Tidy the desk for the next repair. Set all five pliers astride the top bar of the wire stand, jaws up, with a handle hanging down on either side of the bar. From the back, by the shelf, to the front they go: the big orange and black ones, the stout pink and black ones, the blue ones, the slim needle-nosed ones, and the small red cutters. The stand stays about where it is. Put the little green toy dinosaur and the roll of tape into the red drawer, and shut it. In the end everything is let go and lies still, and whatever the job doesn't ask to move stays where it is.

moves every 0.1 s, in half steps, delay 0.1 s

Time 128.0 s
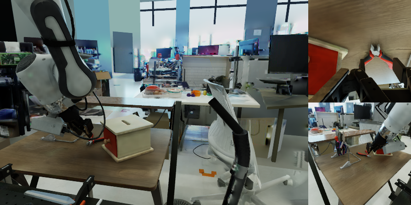C514 R429582439523583551409500542049e416438349

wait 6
R501502498
R503506500
R503514502
R505524506
R506536512
R507546517
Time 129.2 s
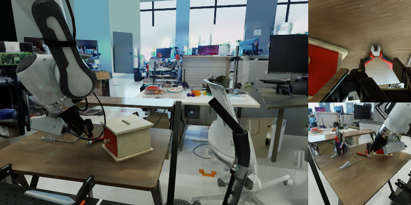C514 R430583438523583550409500542049e417439349

R509552521
R510554524
R510548524
R510540524
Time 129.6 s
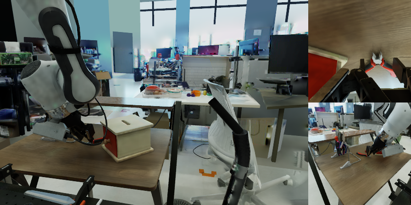C514 R430588439522584550409499541049e419443352

R509530521
R509522519
R507516515
R506512512
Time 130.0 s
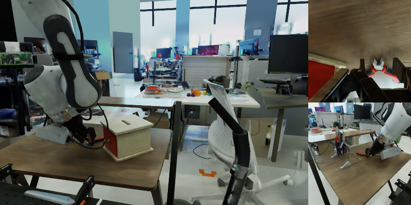C514 R431591441522584550409499541049e420445354

R506510512
R506510512
R507510510502502497460
R504510508502502497460
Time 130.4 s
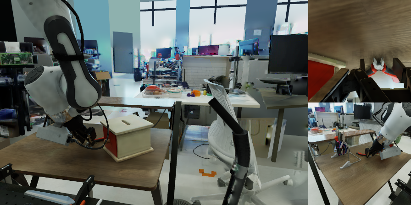C514 R431591442522584550409499542045e420446354

R504508505501500498460
R502504504500500500465
R502500501500500500474
R501500498500500500482
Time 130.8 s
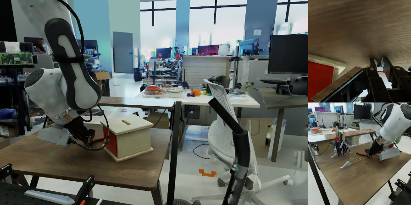C514 R431592442523583551409500542019e420447355

R500500497500500500482
R500500497500500500482
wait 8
R500496497
R500494497
R498482499498500499490
R498472499500498497490
R498450499496494492490
R497430498495488486490
R492402497492478477490
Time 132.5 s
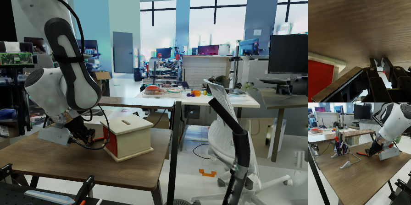C514 R432591443525583550409502541019e419445354

R485382494490472470490
R476362492484462461490
R468348489481456454490
R461342489479446448490
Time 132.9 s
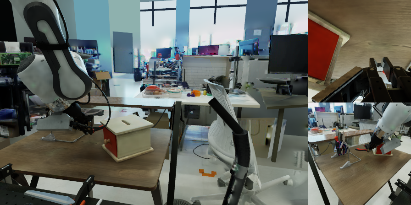C514 R430577444532581549406522525019e411437348

R469374485482458460490
R471372482481454454490
R470368480474444444490
R460354483469432433490
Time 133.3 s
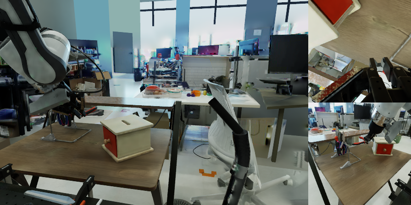C514 R425560445538577551411545498019e404428338

R445346487466424428490
R434342489464420427490
R428352490462416426490
R425364490461414427490
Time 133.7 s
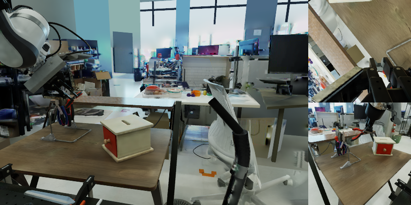C514 R416540446545571555443570457019e402421326

R427382494461412427490
R428396497461412427490
R432416502464412427490
R431430507466410428490
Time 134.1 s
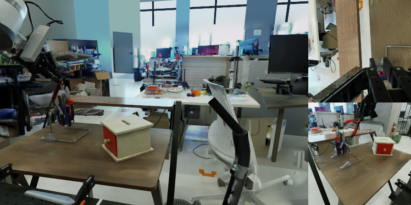C514 R405526447543565562498570429019e401417318

R436450513472408430490
R438466517476406431490
R445488522480408436490
R447502526482412440490
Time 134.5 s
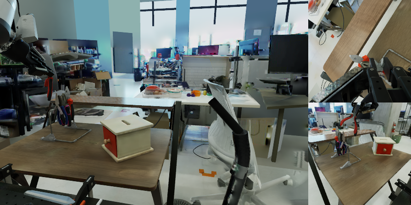C514 R396522449536559573554550433019e400416316

R456518530485422449490
R464530536487428456490
R475536538490440466490
R480538538491450471490
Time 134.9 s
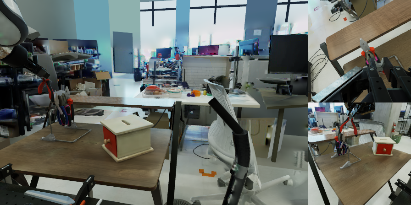C514 R391526452522555580586527457019e400418319

R483536534493464483490
R482530531495474489490
R484522525495482496490
R483514520496490502490
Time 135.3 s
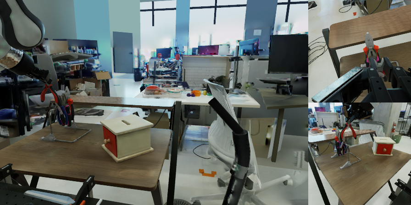C514 R391531455516554582594516471019e399420325

R487506515496494505490
R487498511496496505490
R489494509496496505490
R490492507496498505490
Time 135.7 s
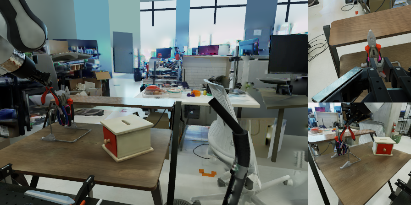C514 R390533456515554582595516472019e399421327

R490492507496498505490
R490492507496498505490
R493494507
R496496505
